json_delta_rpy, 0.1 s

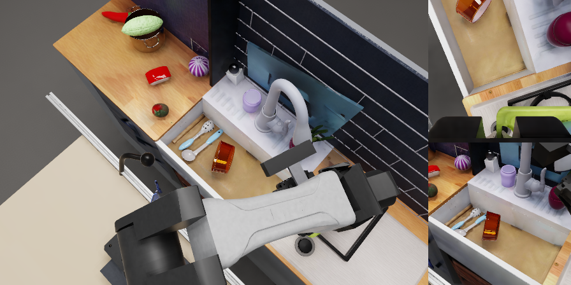R 282 -166 97, 7 20 -98, 94 -33 0, 6. Camera 113 -87 762, 24 23 -94, 69 -73 0

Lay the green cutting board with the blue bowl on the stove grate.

{"arm": {"position": {"x": 9.0, "y": -10.0, "z": -8.0}, "grip": 0.00}}
